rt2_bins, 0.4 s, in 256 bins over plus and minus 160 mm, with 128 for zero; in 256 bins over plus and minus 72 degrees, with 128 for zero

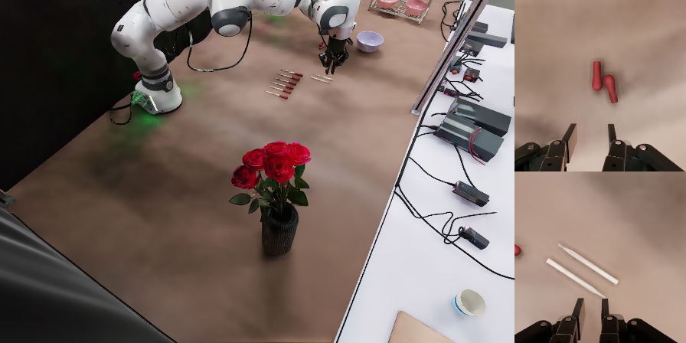R 563 -20 67, 0 0 -100, 78 63 0, 21. L 445 288 68, 0 0 -100, -97 26 0, 36. Camera 847 -1140 869, -29 48 -83, 86 51 0

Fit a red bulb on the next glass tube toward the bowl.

0 117 127 127 128 128 175 194 130 126 110 128 127 128 150
